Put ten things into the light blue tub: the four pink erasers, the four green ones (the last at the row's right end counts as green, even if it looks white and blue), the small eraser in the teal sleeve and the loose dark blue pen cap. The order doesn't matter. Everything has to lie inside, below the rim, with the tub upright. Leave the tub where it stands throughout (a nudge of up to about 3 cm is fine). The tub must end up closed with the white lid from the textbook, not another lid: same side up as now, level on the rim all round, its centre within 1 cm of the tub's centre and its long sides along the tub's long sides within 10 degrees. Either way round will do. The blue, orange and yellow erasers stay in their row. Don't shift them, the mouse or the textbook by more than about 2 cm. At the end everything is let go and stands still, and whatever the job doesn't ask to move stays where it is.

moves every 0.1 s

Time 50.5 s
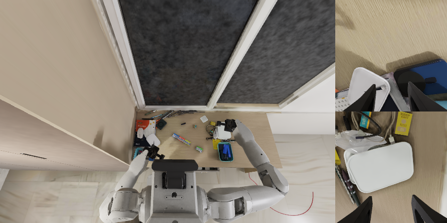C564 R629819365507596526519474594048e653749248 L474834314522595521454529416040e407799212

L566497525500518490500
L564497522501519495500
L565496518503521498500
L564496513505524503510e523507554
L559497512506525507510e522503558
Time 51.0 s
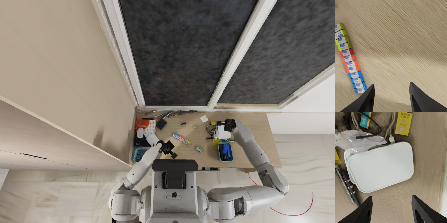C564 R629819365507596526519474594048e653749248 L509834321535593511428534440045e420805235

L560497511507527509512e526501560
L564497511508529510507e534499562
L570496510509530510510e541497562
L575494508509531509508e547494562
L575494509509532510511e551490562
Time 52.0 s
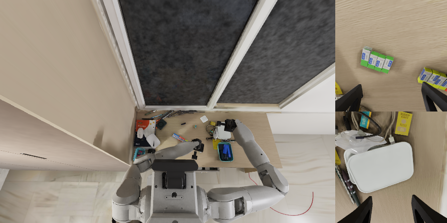C564 R629819365507596526519474594048e653749248 L562837322515599508404513524074e453798279

L529515507504515505500
L512515507503508504500
L501515505502504504500e502489516
L500514502501503503500e499488518
L501505504
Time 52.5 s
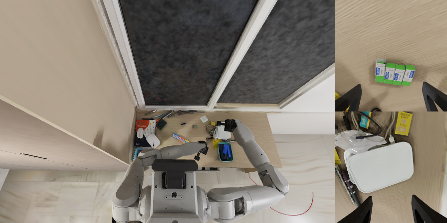C564 R629819365507596526519474594048e653749248 L571845321511599508409507541075e460792289

L500497510
L500499504
hold
hold
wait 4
L502511500501505502500
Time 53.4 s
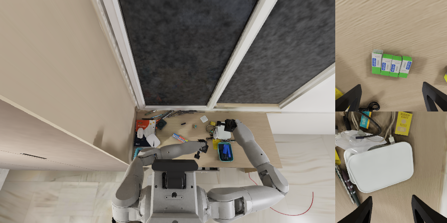C564 R629819365507596526519474594048e653749248 L571845324511599510409506541075e460791291

L504523499502510503500
L502525499501510503500
L503517499501508502500e503488516
L503509502501505501500e502485520
L501504508502504501500
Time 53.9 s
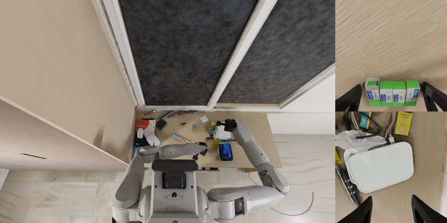C564 R629819365507596526519474594048e653749248 L571855322508599510416501554075e461787295

L500501509501501501494
L500501501500501501494
L501501498500500500488
L501500498500500500488
L500500498499501500488
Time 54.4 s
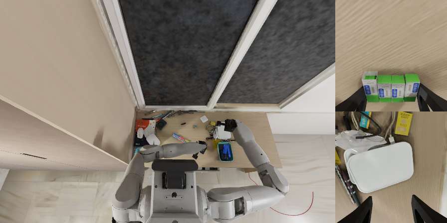C564 R629819365507596526519474594048e653749248 L571856325507599512416500554059e462786296

L501500498499501500488
L501500499500500500488
L501500499500500500488
L501500498499500499494
L501500498499500499494
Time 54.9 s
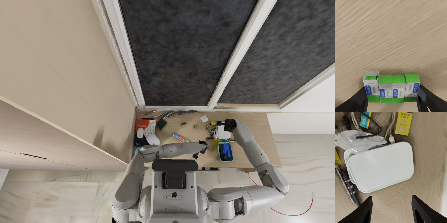C564 R629819365507596526519474594048e653749248 L571856325507599512416500554056e462786296

L501500498499500500494
L502500498499501500504
L501500498
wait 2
L500487498
L499473498
L498473498499495497500
L496480501500489495500e487496507
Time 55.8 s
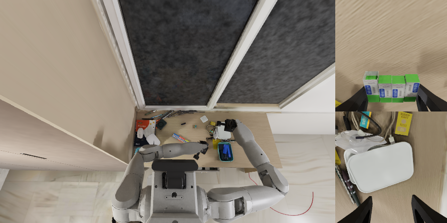C564 R629819365507596526519474594048e653749248 L572848322509599511415502553056e461786296

L491491500500481495500e485502499
L487496501499476495500
L489496500498474493500
L490499493498475492500
L490499492499475492500
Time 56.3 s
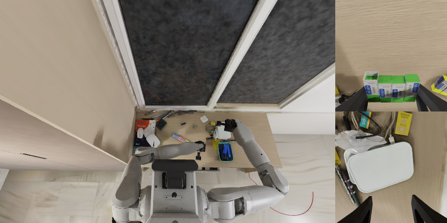C564 R629819365507596526519474594048e653749248 L568844323516598515402515510056e454791291

L489499493498474493500
L488498495498474493500
L488498496499474492500
L488498495499475492500
L486500494498475493500
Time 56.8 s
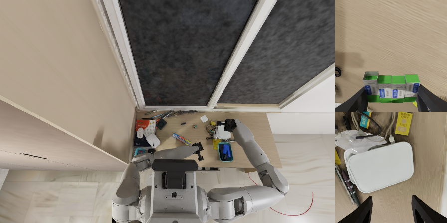C564 R629819365507596526519474594048e653749248 L563842323520595522411527464056e448798279

L486499495498474493500
L486498496498474492500
L485499495498475492500
L483500495498475493500
L473499496498476495500
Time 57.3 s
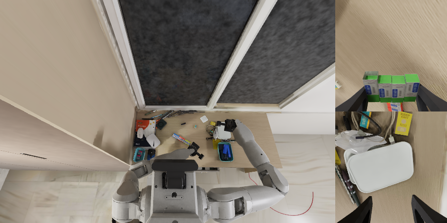C564 R629819365507596526519474594048e653749248 L555841322520594529440535428056e443803267

L465497497498478497500
L450497499498477497500
L440499501497474497500
L434500500496473498500e476509450
L434501498496474498500e483509443
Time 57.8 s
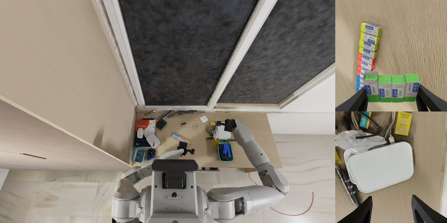C564 R629819365507596526519474594048e653749248 L529839326510594533477535409056e432806253

L432501495496471497500e486508439
L430499491495469495500e490506436
L425500493496468496500e503506430
L420501496496466497500e519505425
L420500494495465496500e534504424
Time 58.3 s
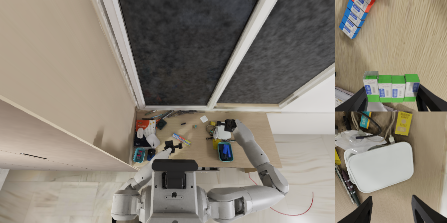C564 R629819365507596526519474594048e653750248 L501838327501595532517531407056e432808230

L419499492495462495500e548502427
R485502503500499501500 L417498487494461494500e558499431
R470503507499499503500 L414499483494460494500e563496438
R447507510497497505500 L421499477495482500500e531494451
R436504517498497505500 L431499473495505506500e497492462
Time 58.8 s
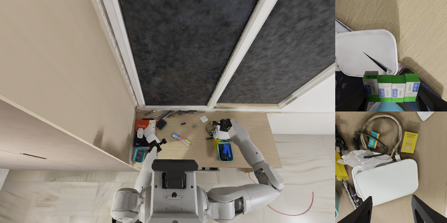C564 R616822366503598522519478596048e648755252 L468835324493596526551526418056e445808208

R431505519498497506500 L444498471496521510500
R431508519498497506500 L452497474496526511500
R434513518497497505500 L449493476497527511500e440483476
R436516518497497504500 L443492474498528513500e436477472
R440519517497497504500 L452503476496525510500
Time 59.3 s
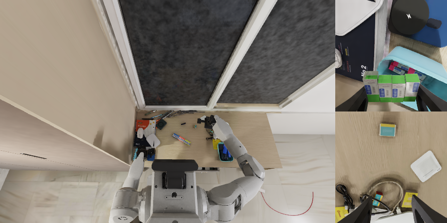C564 R588829373494599516515485598048e635768266 L445833314486596526513528405056e425802198

R443521516498497505500 L464514478492525507500
R460523512497499502500 L475524490490519504500
R474525508495501499500 L484531501490514501500
R486521505495503497500e476513512 L494527506494507499500e482497516
R494516505497503497500e482510508 L500520504e489498508
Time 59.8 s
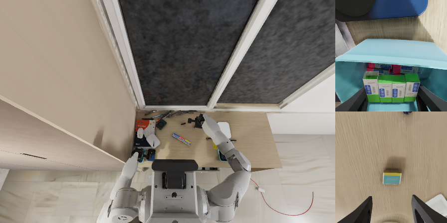C564 R569842378494599509515492599048e620777276 L436846309489598516482513403056e407796198

R496512503498502499500 L499513501
R499511501498502499500 L497510501
R501505501 L499506500500500500514
L500501500500500500509
L500500500500500500505
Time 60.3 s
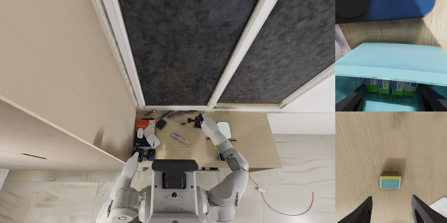C564 R569845378495600507517494598048e617779277 L435849310489598516482513403065e406796198

hold
hold
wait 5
R497510500497501498500 L501485499503499499500
R494520500495502496500 L502471498505499499500
R493522501496502497500 L502459497507499499500
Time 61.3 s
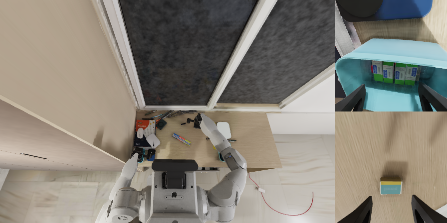C564 R568850378498600503519498598048e614779279 L436842310490597521483519403065e406795197

R494518501497502499500 L501456498508499499500
R500513501498501498500 L500451502511497498500e486489492
R502510501498501498500 L501447506512494497500e488491494
R502504502499501499494 L500442511514493496500
R502501501500501500494 L499439516516491494500
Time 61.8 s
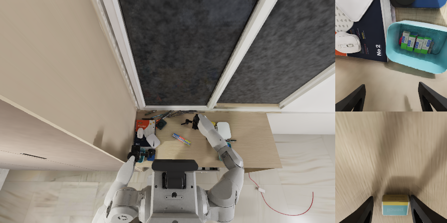C564 R567855378500600499520501598043e610781281 L435815313491591540493539408065e402792194

R501500500501500500488e496505496 L502438516517491493500
R501500500500500500488e496506496 L503438517517491493500e505506508
R499501499500500500488 L502438517517491493500e502507515
R498504496499499500488 L500435520517491494500
R498504496499499500488 L499434520518490495500
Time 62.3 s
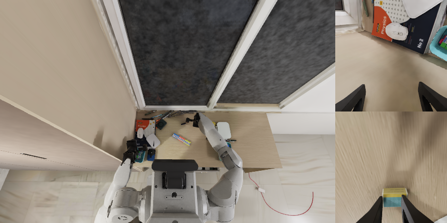C564 R568853380501600501521499598020e609781281 L435785322492577563513563424065e405795200

R499503497499499500488 L500434520518490494500
R500503497500500500489 L500437518517491494500e509514539
R500503498500500500491 L499438518517491494500e510514545
R500503497499500500495 L499448516514493496500
R500503497 L499458513511494497500
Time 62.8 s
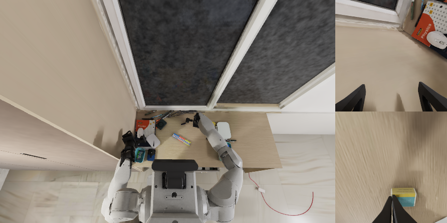C564 R568853380501600501521499598001e609782281 L435757330488560579530578445065e410802217

R500503498 L500471508508496497500e522511527
R500503498e496505496 L500479506506497498500e527511520
R501502499e496505496 L502490502503499498500
R499504497 L501496501
R500502498
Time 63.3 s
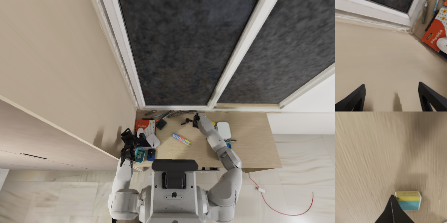C564 R567854379500600500521500598000e608783280 L435751332487555582535580452065e417805223

R500501498
R500501498
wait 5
R501489500
R501477500
R501471505503498501520
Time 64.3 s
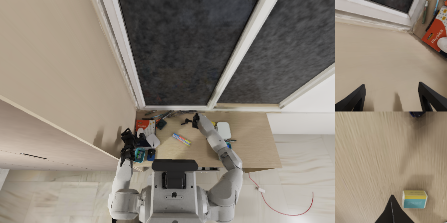C564 R565852377499600498520502598000e609782280 L435751332487555582534581452065e417805224

R506473509505497502520
R506477512506498503533
R505481512506498503522
R503494510503499501518
R502503508499500500508
